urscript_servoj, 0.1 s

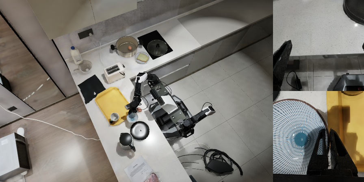R joints 48 106 -91 13 -33 27, 428 -45 114, 64 18 -74, 5 -98 -19, 6. L joints 2 7 -9 2 -1 1, 159 332 139, 91 0 -41, -1 -100 -2, 100. Camera 670 590 1865, -21 -42 -88, -89 45 0
servoj([0.8421, 1.8574, -1.5835, 0.2338, -0.5712, 0.4720]) # right
rq_move(240) # right
servoj([0.0406, 0.1183, -0.1581, 0.0285, -0.0251, 0.0211]) # left
rq_move(3) # left

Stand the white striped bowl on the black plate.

servoj([0.8864, 1.9638, -1.7215, 0.2767, -0.5488, 0.4336]) # right
rq_move(255) # right
rq_move(1) # left
